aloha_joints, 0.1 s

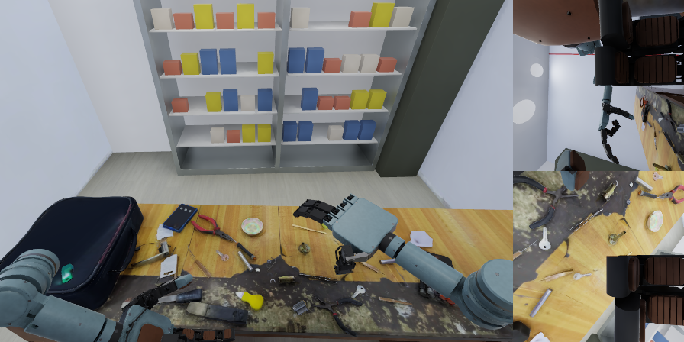R joints 163 -48 -13 124 147 49 90, 420 -181 157, 11 -7 -99, -96 -26 -9, 144, tips -80 -43 124, -125 -203 92, -100 -216 87, -14 -81 61, 5 -92 52. L joints -133 -44 -25 119 -81 -57 26, 256 104 188, 22 -76 61, -39 -64 -66, 147, tips -81 47 121, -118 210 87, -92 223 82, -12 82 62, 8 92 53. Torso joints 136. Base. Camera 56 2 664, 79 0 -61, 0 -100 0
[-2.323, -0.765, -0.431, 2.072, -1.407, -0.987, 0.460, 1.00, -0.081, 0.047, 0.121, -0.118, 0.210, 0.087, -0.092, 0.223, 0.082, -0.012, 0.082, 0.062, 0.008, 0.092, 0.053, 2.842, -0.836, -0.235, 2.158, 2.562, 0.849, 1.564, 0.99, -0.080, -0.043, 0.124, -0.125, -0.203, 0.092, -0.100, -0.216, 0.087, -0.014, -0.081, 0.061, 0.005, -0.092, 0.052, 0.136, 0.000, 0.000, 0.000]

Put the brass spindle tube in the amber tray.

[-2.322, -0.765, -0.431, 2.072, -1.407, -0.987, 0.460, 1.00, -0.081, 0.047, 0.121, -0.118, 0.210, 0.087, -0.092, 0.222, 0.082, -0.012, 0.082, 0.061, 0.008, 0.092, 0.053, 2.842, -0.836, -0.235, 2.158, 2.562, 0.849, 1.564, 0.99, -0.080, -0.043, 0.124, -0.125, -0.204, 0.092, -0.100, -0.216, 0.087, -0.014, -0.081, 0.062, 0.005, -0.092, 0.052, 0.136, 0.009, 0.004, 0.000]
